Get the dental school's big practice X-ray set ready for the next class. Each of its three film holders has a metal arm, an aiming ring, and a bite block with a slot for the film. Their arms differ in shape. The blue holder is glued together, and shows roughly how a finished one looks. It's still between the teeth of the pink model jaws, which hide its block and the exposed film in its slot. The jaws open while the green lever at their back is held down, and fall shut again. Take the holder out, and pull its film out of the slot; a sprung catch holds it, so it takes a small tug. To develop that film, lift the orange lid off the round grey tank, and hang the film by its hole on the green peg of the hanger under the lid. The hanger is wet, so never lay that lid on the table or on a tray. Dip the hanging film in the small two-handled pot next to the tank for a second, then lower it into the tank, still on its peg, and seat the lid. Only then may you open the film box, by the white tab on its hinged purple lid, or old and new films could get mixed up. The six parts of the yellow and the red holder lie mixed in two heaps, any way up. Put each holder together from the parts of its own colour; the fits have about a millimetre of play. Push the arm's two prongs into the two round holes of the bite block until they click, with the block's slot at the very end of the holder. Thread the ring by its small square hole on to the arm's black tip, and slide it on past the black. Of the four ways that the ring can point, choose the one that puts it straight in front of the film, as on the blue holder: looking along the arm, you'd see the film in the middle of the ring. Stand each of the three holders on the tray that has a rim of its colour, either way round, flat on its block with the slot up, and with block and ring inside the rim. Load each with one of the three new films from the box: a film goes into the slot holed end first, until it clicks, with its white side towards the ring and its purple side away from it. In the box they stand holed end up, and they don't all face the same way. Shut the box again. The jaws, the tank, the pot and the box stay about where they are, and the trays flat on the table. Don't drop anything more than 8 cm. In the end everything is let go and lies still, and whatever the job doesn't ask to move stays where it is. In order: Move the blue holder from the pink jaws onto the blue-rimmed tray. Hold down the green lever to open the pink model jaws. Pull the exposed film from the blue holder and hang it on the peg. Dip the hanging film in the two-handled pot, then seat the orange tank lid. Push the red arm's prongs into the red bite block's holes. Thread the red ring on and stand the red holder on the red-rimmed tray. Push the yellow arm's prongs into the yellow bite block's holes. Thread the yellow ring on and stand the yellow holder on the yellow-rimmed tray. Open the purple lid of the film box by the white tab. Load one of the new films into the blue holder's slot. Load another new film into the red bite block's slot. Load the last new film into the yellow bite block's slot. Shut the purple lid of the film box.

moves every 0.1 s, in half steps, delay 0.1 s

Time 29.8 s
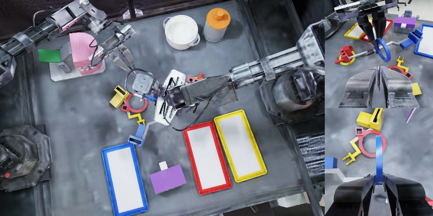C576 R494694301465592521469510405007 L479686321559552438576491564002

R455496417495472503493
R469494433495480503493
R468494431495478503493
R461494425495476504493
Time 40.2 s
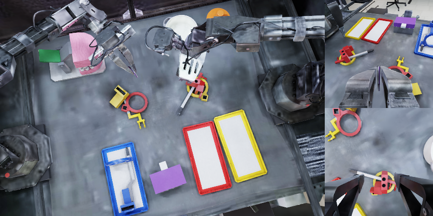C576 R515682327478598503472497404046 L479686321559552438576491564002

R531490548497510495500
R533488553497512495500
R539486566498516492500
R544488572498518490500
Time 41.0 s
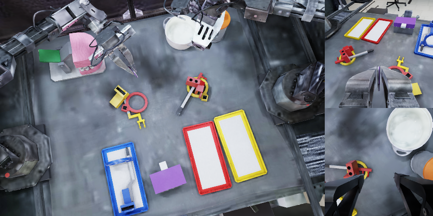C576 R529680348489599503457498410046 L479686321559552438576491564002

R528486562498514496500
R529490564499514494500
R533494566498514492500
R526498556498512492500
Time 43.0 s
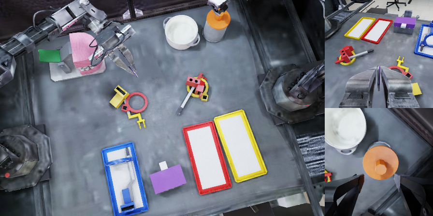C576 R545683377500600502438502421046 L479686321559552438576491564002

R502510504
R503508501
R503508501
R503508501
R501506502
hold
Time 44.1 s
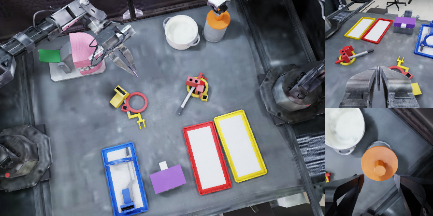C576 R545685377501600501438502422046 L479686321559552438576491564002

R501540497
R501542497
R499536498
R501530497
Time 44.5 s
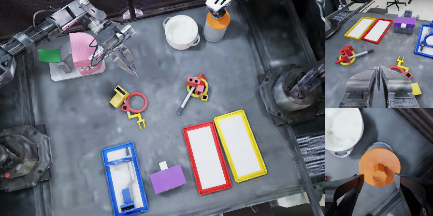C576 R545692377501600501438502422046 L479686321559552438576491564002

R501524497
R501522497
R501514497
R501508497
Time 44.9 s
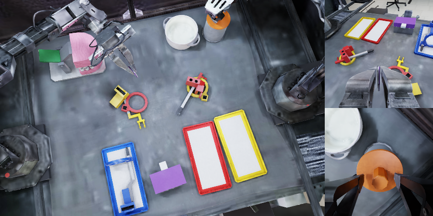C576 R545695377501600502438502422046 L479686321559552438576491564002

R501504497
R501504497
R501502497
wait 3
R499502498500500500460
R499502498500502500460
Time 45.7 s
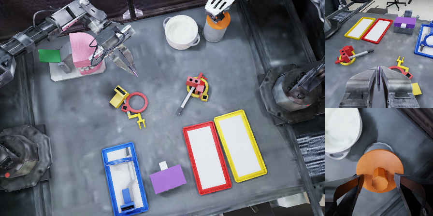C576 R545695377501600501438502422033 L479686321559552438576491564002

R500500500500500500467
R499500498500500500479
R499500498500500500479
R499500498500500500479
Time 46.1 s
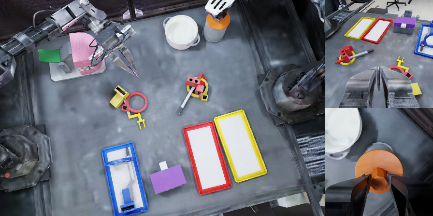C576 R545695377501600501438502422022 L479686321559552438576491564002

R497486499
R499476498
R497462499
R495452503
R494430505
R494412505
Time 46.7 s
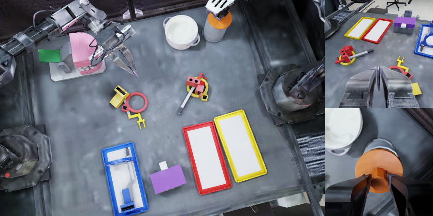C576 R546691376503600499438502422022 L479686321559552438576491564002

R494408505
R494412505
R495438504
R495462503
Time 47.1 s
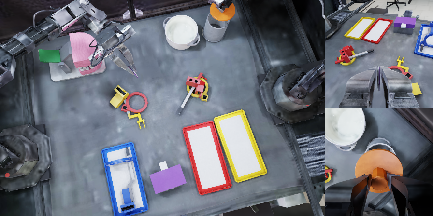C576 R546680377503600499438502422022 L479686321559552438576491564002

R495476503
R495480503
R495480504
R495480504
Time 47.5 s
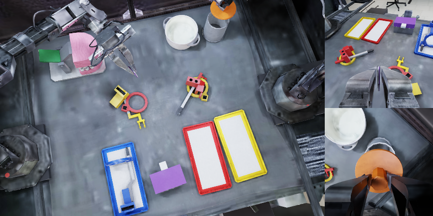C576 R546679377503600500438502422022 L479686321559552438576491564002

R496484502
R496490502
R498496501
hold
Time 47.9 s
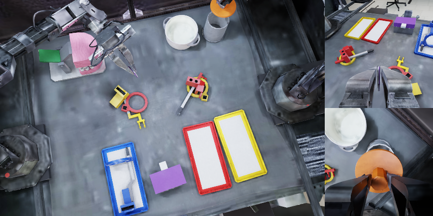C576 R545677377501600501438502422022 L479686321559552438576491564002

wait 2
R490488492494500501490 L489486490
R477478484486500504490 L476474480
R460486470479500507490 L454480466
R448504463473502508490 L435494459
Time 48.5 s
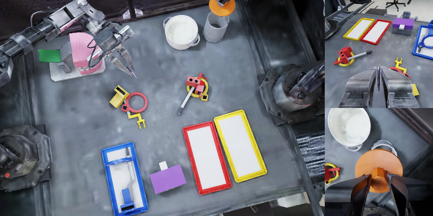C576 R542673375498600496438496422022 L476684318558551437576491564002

R445512462473500508490 L432506463
R441518459469500510490 L437510468
R435524455467500511490 L444512469
R442524461471500509490 L453510475
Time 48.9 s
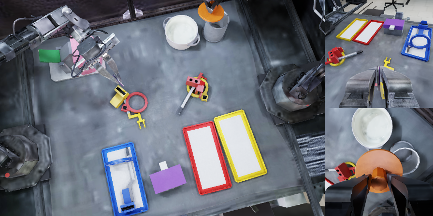C576 R533675368492598480438479424022 L466685312559551437576491564002

R441526457469500510490 L471506485
R435528455467500511490 L485502491
R441526457471502509490 L491504495
R440528455469500510490 L493502499
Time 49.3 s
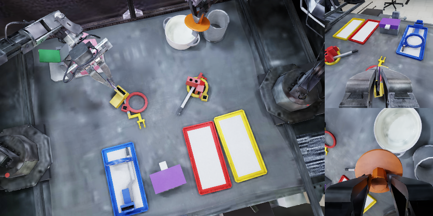C576 R523678362486592464439463429022 L463686311559551438576491564002

R434528453467500511490 L493502499
R439528458471500509490 L493502499
R438528456470500512490 L495502498
R434530451468502512490
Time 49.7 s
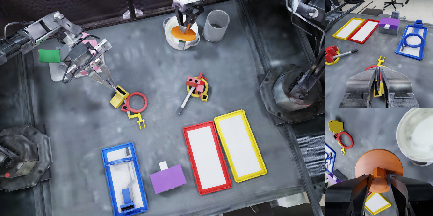C576 R512683355481584450442449437022 L463686310559551438576491564002

R438528456470502512490
R437526454470500512490
R434526453468500512490
R441524457470500512490
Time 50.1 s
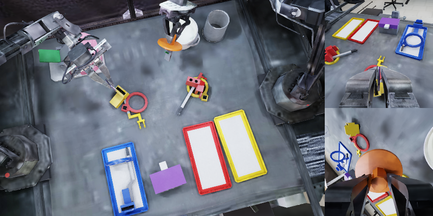C576 R502687347475573436444435448022 L463686310559552438576491564002

R438524456471500513490
R435524455469500514490
R446520459473500513490
R452516463475500512490
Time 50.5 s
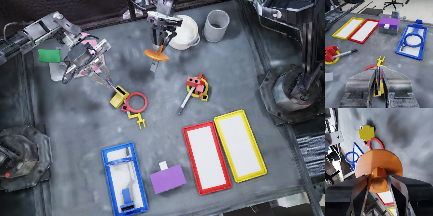C576 R492692340471560426449425459022 L463686310559552438576491564002

R457512469478500510490
R461512472480500509490
R467510476482500508490
R480506485488500508490
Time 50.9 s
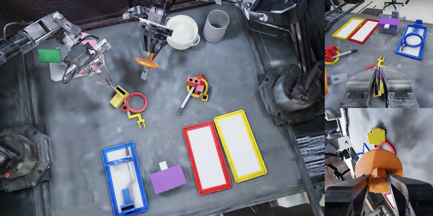C576 R485694336468550420452419468022 L463686310559552438576491564002

R483502488490500507490
R483502488490500507490
R483502486489500505490
R484502485489498505490
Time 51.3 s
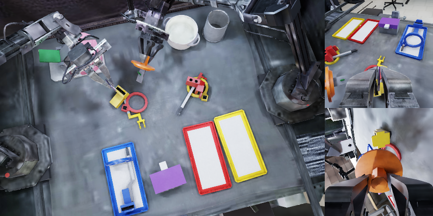C576 R482695335467546418453416472022 L463686310559552438576491564002

R484502485489500505490
R484502485490500507490
R489500490492500506490
R492498493495498504490
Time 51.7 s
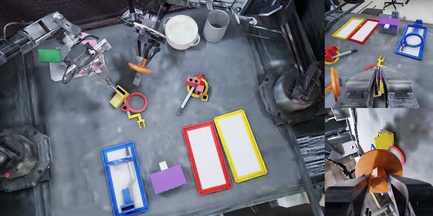C576 R480696333466542416454414476022 L463686310559552438576491564002

R496498495
R498498496
R500498496
R500498496
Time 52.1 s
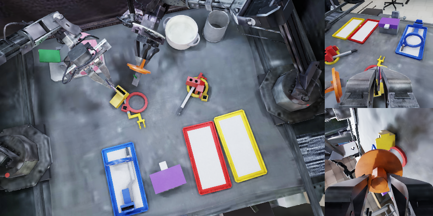C576 R480696333466542416455414476022 L463686310559552438576491564002

hold
hold
hold
hold
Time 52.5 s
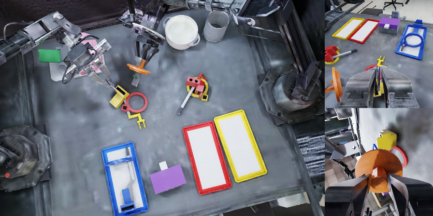C576 R480696332466540415456413476022 L463686310559552438576491564002

hold
L499496489504498505499
L496494478509496511499
L502502451520496515499
L511516429529496515499
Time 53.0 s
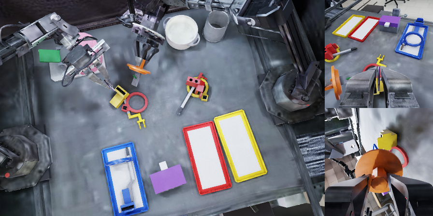C576 R480696332466540415456413476022 L461686308558558442575491566002

L515520436526498512499
L516524435528500507499
L515528432531498505499
L514524439528500505499
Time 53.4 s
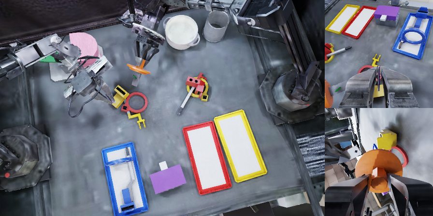C576 R480696332466540415456413476022 L464689297556570455574482565002

L513526432531500501499
L509530430535500499499
L505524449526500499499
L502522453529500496499
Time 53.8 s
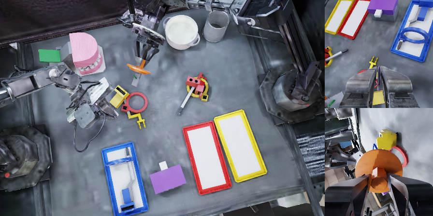C576 R480696332466540415456413476022 L466692285556577469575469559002

L496526458533496496499
L497526455540498491499
L494522459542500487499
L491516476541496483499
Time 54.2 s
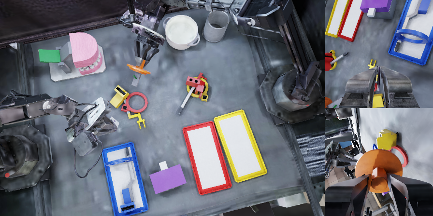C576 R480696332466540415456413476022 L465695278561578487571453552002

L492510484540496482499
L496502491538496478499
L499496494537498474499
R498492481500502509490 L505484496534502469499
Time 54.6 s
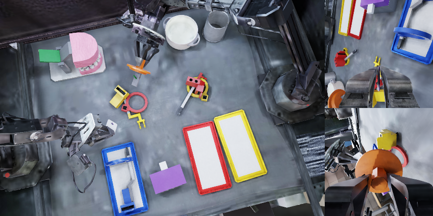C576 R480696332466540415456413476022 L463695277571570507562433542002

R496482462499504518490 L509478496533504467499
R493472437501506526490 L511474491526506466499
R492460420502506534490 L514472487520508467499
R493464433502504528490 L514478487512508474499
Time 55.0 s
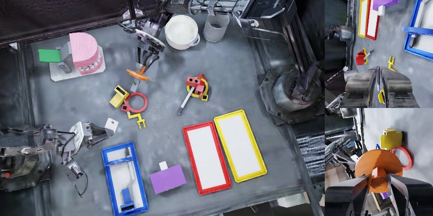C576 R479695324459535416467408478022 L464689276585551514546416528002

R495472432500504529490 L514482478509514476499
R494476430500506533490 L514484469507520477499
R494480439500508529490 L513486470504520480499
R492486431499506527490 L513498470500520487499
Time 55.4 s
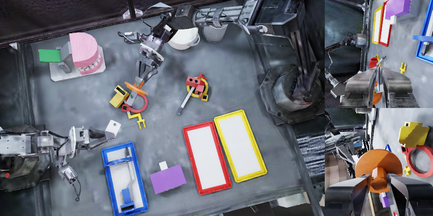C576 R479694312452528417482404478022 L466684272592537509535409521002

R492492429500506529490 L511508471496520491499
R493494437501506526490 L508510474497520493499
R493498442499504522490 L506514484497516497499
R493496452499504518490 L505518491496512500499
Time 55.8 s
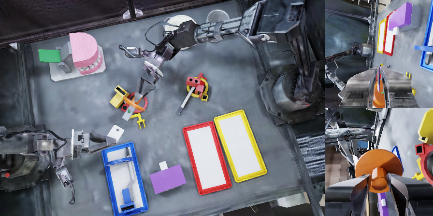C576 R477695300446520418496402478022 L468684269595532499531407519002

R492498459499504516490 L505520496495508503499
R493504466499502512490 L505518496495506503499
R496506478499502507490 L504514494496504502499
R497510484 L502512495
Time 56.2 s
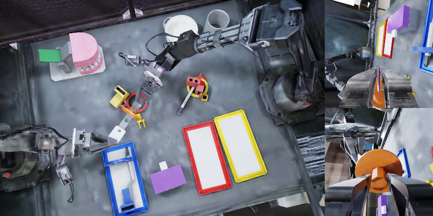C576 R476694294443515419504402479022 L468685269595532496532407519002

R498510486499500503490 L503510497
R496510482 L502510495
R495510480 L501510497
R495510480501500502490 L501508497
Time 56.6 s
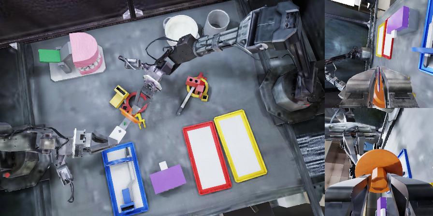C576 R475696292442514420505402479022 L468686268595532495532407520002

R493508481 L501506497
R495506489
R498506492
R499504498
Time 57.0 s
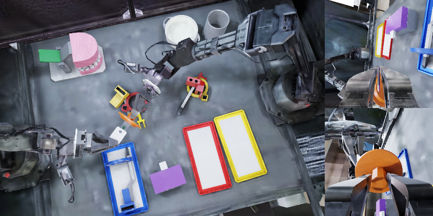C576 R475696290442514420506402479022 L469686268595532495533408520002

R499504498
hold
hold
hold
hold
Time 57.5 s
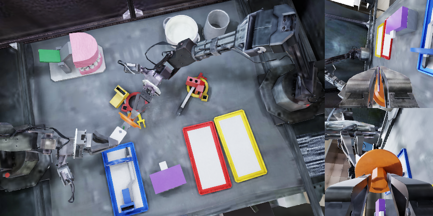C576 R475697290442514420506402479022 L469686268595532495533408520002

hold
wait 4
L500500504498502496499
L501502511496502491499
L500506520491502484499
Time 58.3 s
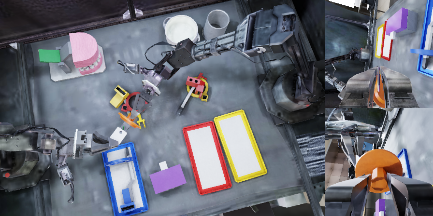C576 R474697290442514420506403478022 L469686268595530493531407521002

L501508526488502479499
L501506526488504479499
L499504522491504480499
L499506516494502487499
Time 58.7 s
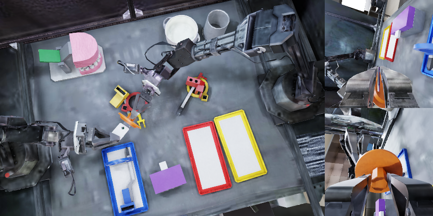C576 R474697290442514420506403478022 L469688273598519490521406528002

L501508511498502492499
L502508508
L504506509
L503504507
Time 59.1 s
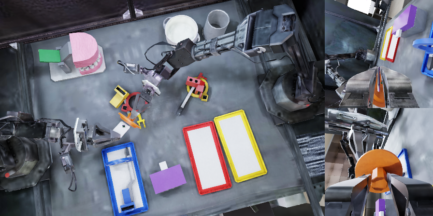C576 R474697290442514420506403478022 L469691274598516489519407530002

L503502505
L502500504
L502500504
L502502504
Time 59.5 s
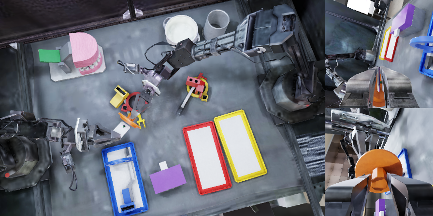C576 R474697290442514420506403478022 L469692274598516489519406530001

L501504502
L500504500
L497506499
L497510499
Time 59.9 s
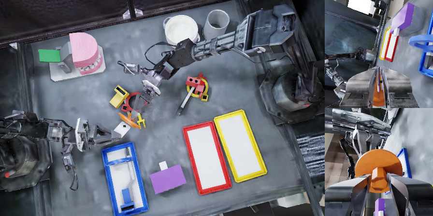C576 R475697290442514420506403478022 L470693274598515489518406529001

L497512499
R498496501 L496510500
R498496501 L496506500
R498496501 L497504499
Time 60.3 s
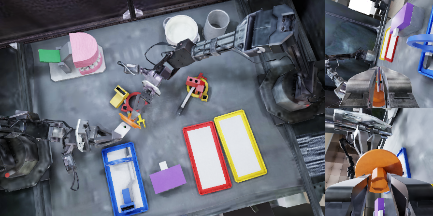C576 R475697290442515420506403478022 L470694273598514488517406529001

R498494501 L497504499
R498494501 L496504502
R498494501 L496502500
hold
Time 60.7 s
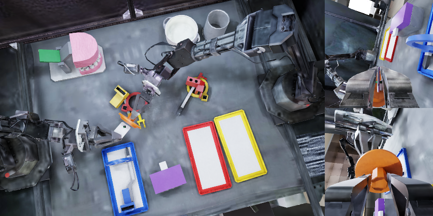C576 R475697290442514420506403478022 L469694273598515489517406529001

hold
hold
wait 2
L501498502500498500514
L500498500500500500513
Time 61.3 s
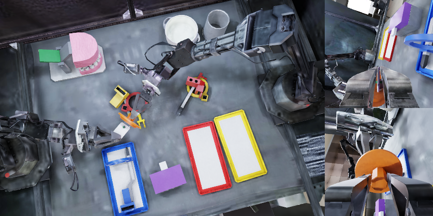C576 R474697290441514420506402479022 L469694274598515489518406529004

L500498500500500500509
hold
R504502498
hold
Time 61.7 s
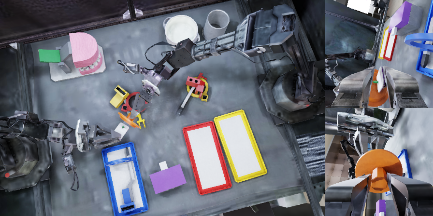C576 R474697290441514420506402479022 L469694274598516489518406528013

hold
hold
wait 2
L481498502
L462496504
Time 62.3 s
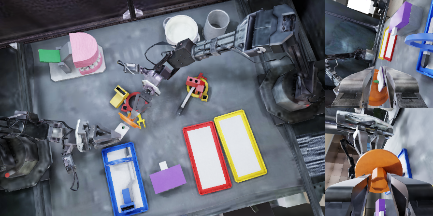C576 R474697290442514420506403478022 L468694273598515489518406528013

R508494516508498498490 L451492507
R515488533517496494490 L447492505
R524478557527496492490 L465494501
R530476579533496489490 L483498497
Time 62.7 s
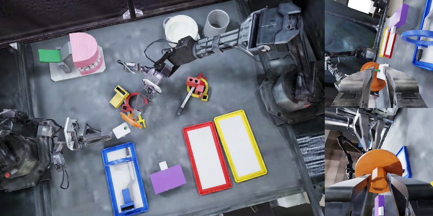C576 R477694292446522419505405471022 L460693275598515490517406528013

R524482566525498493490 L495500494
R522484567526496490490 L497502495
R525482570530494488490
R521482561527496492490
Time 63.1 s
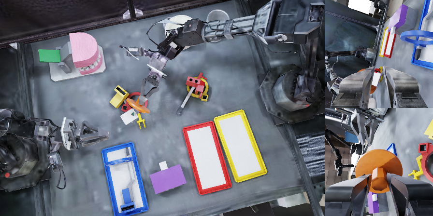C576 R483691302451539422500410455022 L460692275598515489518406528013

R522480571527498492490
R525482574530496488490
R519482566525496493490
R519482570527498492490
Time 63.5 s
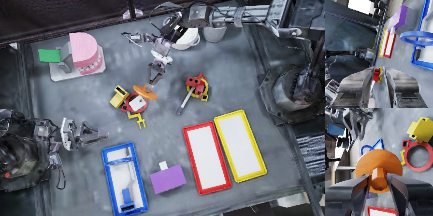C576 R487687313456554428497419441022 L460692274598515489518406528013

R524482577530498488490
R520484568526498490490
R520484572527498492490
R524486577530498488490
